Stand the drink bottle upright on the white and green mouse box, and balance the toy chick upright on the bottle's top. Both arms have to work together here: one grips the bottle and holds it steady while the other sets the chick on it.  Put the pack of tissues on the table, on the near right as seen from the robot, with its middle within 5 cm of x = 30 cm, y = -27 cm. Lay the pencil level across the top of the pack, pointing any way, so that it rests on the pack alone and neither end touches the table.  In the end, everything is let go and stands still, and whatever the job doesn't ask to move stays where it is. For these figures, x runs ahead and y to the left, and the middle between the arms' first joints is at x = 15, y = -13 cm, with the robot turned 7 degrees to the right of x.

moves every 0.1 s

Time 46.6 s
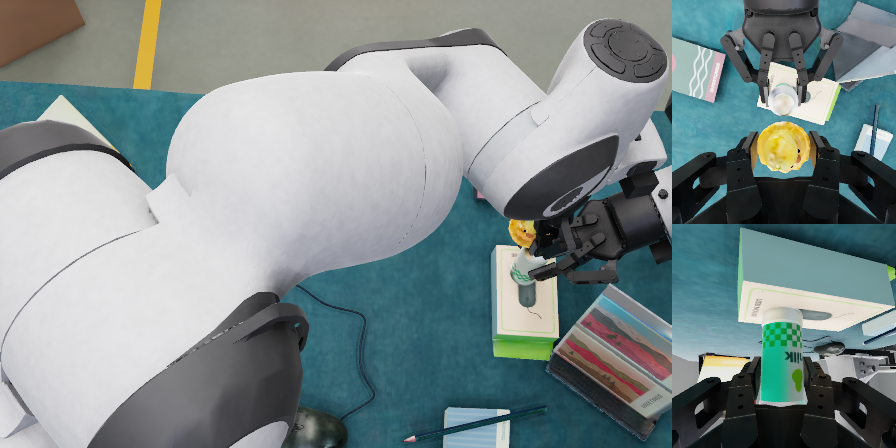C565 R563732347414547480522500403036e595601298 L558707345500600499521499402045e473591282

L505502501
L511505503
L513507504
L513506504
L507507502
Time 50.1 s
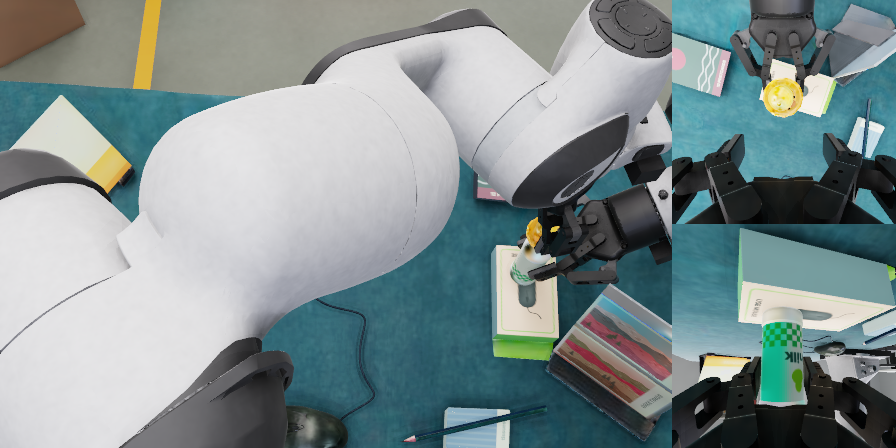C565 R563732347414547481522500402040e595601298 L556699345500600499522499402071e471589276

R500500500500500500539
R500498500500500501530
R504495501500500501522
R509493501500500500513
R518486503
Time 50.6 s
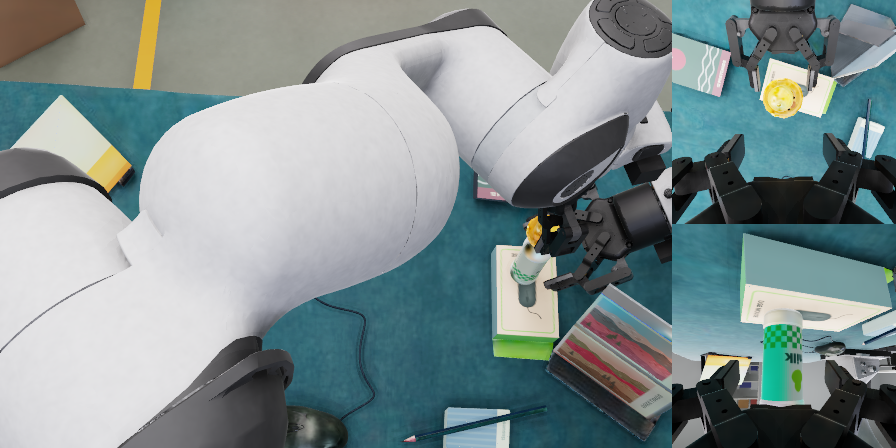C565 R565731347414547481522500402075e595601297 L557699345500600499521499402071e471589276

R524480505
R528477506
R527479505
R525480504
R525479504
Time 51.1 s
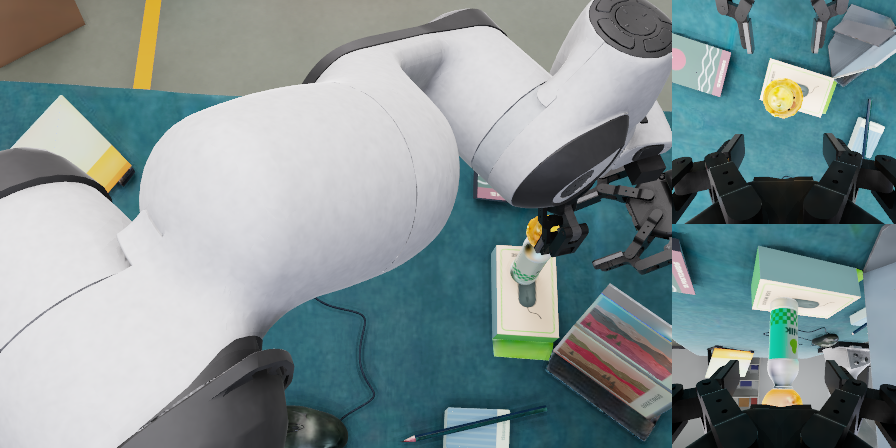C565 R578721350414548481522500402075e598599293 L557699345500600499521499402071e471589276

R515486502
R505495500
R497502498
R499501499
hold
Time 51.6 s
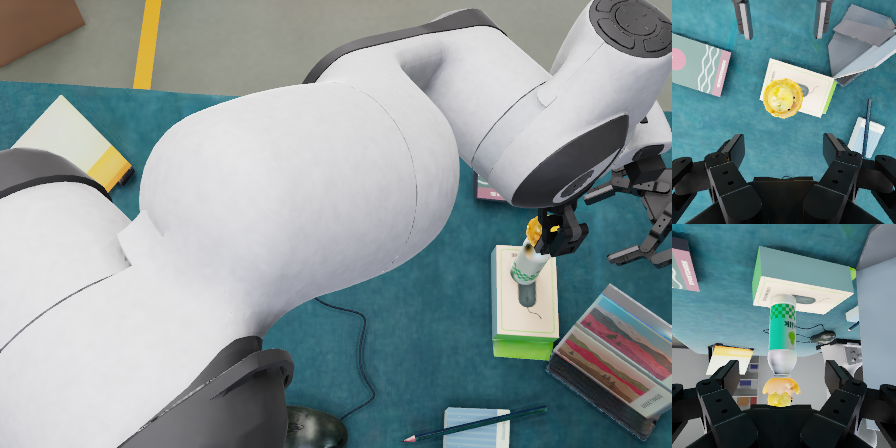C565 R581718351414547481522500402075e598599292 L557699345500600499521499402071e471589276

hold
hold
hold
hold
hold
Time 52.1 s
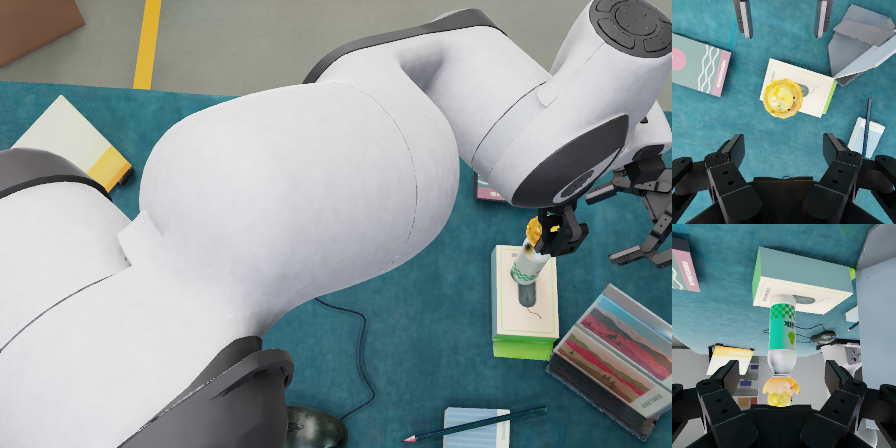C565 R581718351414547481522500402075e598599292 L557699345500600499521499402071e471589276

hold
hold
hold
hold
hold
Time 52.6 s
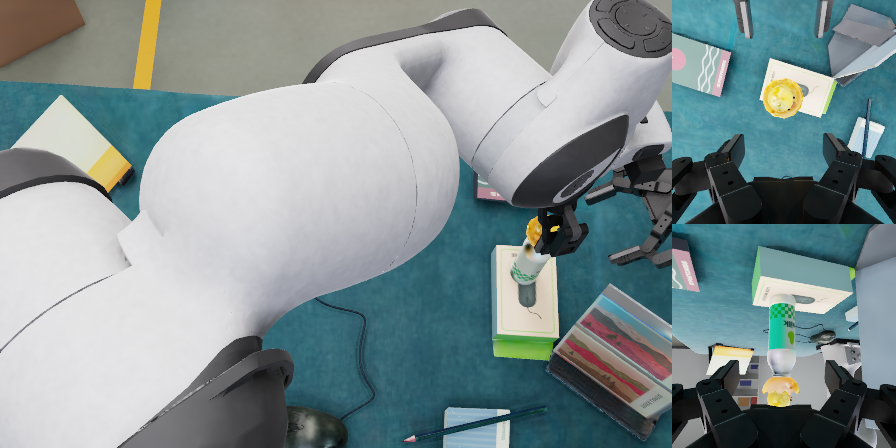C565 R581718350414547481522500402075e598599292 L557699345500600499521499402071e471589276

hold
hold
hold
hold
hold
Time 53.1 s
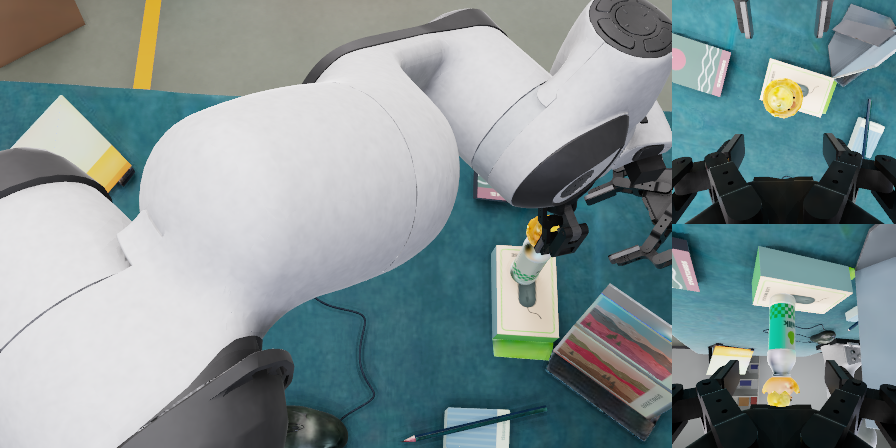C565 R581718350414547481522500402075e598599292 L557699345500600499521499402071e471589276

done
